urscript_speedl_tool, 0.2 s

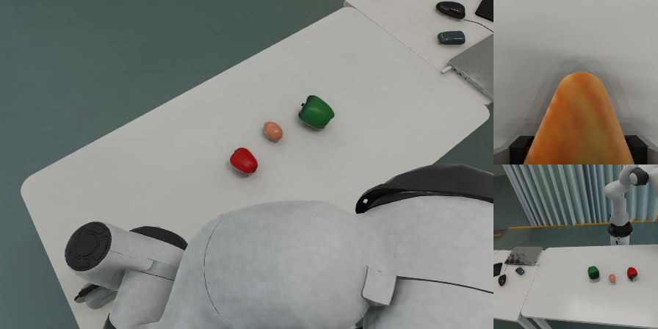R -220 726 103, 0 100 0, 83 0 56, 66. Camera 755, 0 89 46, 100 0 0

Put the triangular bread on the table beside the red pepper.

speedl(in_tool([0.000, 0.004, -0.065, 0.00, 0.00, 0.03]), a=5)
rq_move(37)
